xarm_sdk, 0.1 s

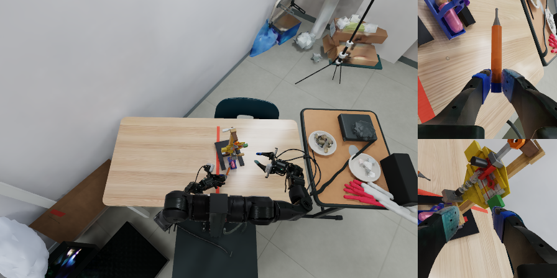R 308 -197 230, 42 89 -17, 69 -20 70, 33. L 235 -44 122, 49 -76 -43, -35 -62 70, 10. Camera -160 24 1328, 46 2 -89, 4 -100 0
right.set_servo_cartesian([308.1, -196.9, 230.2, 103.7, -44.2, 145.0])
right.set_gripper_position(298)
left.set_servo_cartesian([235.2, -43.6, 122.1, 121.5, -35.0, 13.4])
left.set_gripper_position(95)

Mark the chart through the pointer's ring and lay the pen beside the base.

right.set_servo_cartesian([308.1, -197.0, 230.1, 103.5, -44.2, 145.0])
right.set_gripper_position(291)
left.set_servo_cartesian([230.4, -18.6, 90.5, 140.1, -43.1, -5.4])
left.set_gripper_position(0)
